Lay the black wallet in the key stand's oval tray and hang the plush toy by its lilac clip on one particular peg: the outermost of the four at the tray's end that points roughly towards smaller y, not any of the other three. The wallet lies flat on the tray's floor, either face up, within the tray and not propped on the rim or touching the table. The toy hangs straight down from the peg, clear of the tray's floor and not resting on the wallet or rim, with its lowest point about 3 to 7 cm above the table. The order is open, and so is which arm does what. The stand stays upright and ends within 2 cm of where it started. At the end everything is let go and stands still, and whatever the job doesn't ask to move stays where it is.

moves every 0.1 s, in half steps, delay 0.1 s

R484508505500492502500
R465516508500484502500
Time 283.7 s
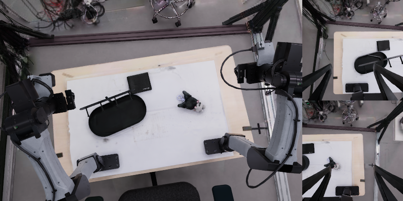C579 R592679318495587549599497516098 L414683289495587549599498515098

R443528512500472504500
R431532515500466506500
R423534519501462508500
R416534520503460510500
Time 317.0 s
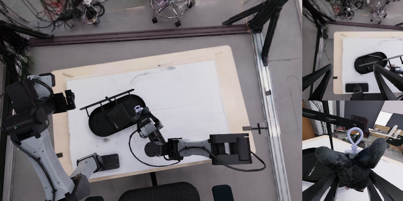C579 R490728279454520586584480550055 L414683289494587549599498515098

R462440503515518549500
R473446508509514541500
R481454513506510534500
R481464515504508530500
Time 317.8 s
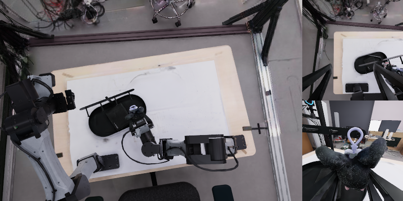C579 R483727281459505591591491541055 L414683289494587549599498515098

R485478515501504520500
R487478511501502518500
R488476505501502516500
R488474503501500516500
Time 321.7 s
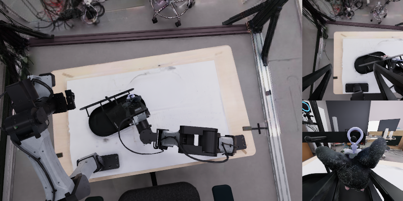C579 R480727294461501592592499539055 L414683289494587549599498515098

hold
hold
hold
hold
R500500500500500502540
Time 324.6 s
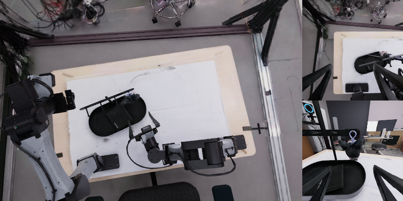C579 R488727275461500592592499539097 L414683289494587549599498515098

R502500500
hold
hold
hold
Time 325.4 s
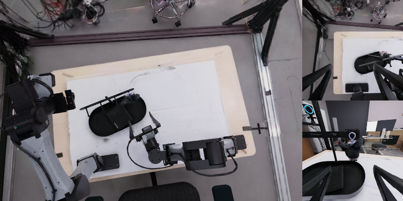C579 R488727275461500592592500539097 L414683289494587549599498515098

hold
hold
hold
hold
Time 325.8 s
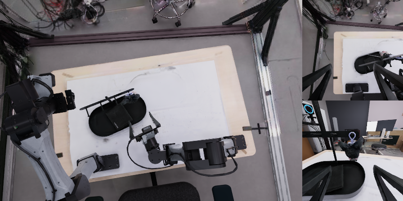C579 R488727275461500592592499539097 L414683289494587549599498515098

hold
hold
hold
hold
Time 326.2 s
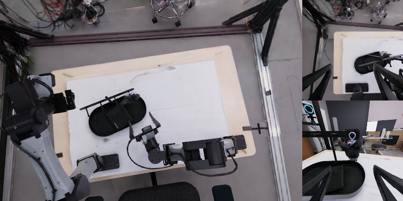C579 R488727275461500592592499539097 L414683289494587549599498515098

done
